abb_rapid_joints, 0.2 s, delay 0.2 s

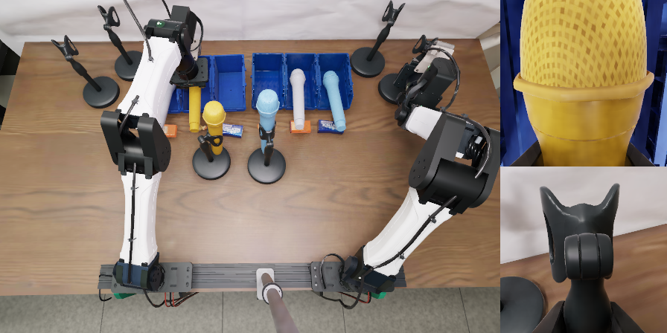R joints -22 127 75 33 -1 0, 565 -472 131, 88 -34 -32, -35 -94 1, 24. L joints -10 149 144 -74 1 -11, 533 161 86, 18 -4 -98, 4 -100 5, 34. Camera 57 -4 791, 30 1 -95, 0 -100 -1
T_ROB_R: MoveAbsJ [-21.6,127.0,75.4,32.9,-0.9,-0.4], vmax, fine, tool0;
T_ROB_R: g_MoveTo 24.4;
T_ROB_L: MoveAbsJ [-9.8,149.4,144.3,-74.5,0.8,-11.1], vmax, fine, tool0;
T_ROB_L: g_MoveTo 34.2;

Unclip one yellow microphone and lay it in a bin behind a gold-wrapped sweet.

T_ROB_R: MoveAbsJ [-21.8,128.8,74.9,37.4,-1.3,0.3], vmax, fine, tool0;
T_ROB_R: g_MoveTo 0.0;
T_ROB_L: MoveAbsJ [-9.2,154.8,147.0,-77.1,2.8,-11.5], vmax, fine, tool0;
T_ROB_L: g_MoveTo 0.0;
